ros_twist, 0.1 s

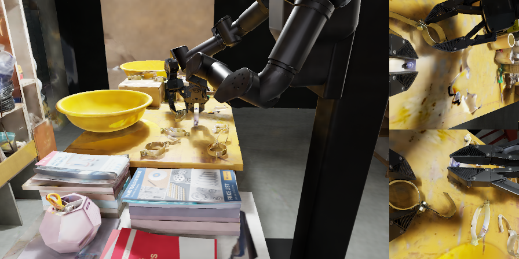R 389 -284 33, -28 58 -76, 95 28 -14, 51. L 318 -219 66, 1 -72 -70, -100 -1 -1, 20. Camera 291 1002 459, 3 -93 -37, -100 -3 1

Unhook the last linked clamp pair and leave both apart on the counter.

right_twist: {linear: {x: 0.024, y: -0.004, z: -0.004}, angular: {x: 0.00, y: -0.03, z: 0.00}}
right_gripper: {position: 0.009}
left_twist: {linear: {x: -0.001, y: 0.000, z: -0.004}, angular: {x: 0.02, y: -0.02, z: -0.03}}
left_gripper: {position: 0.000}
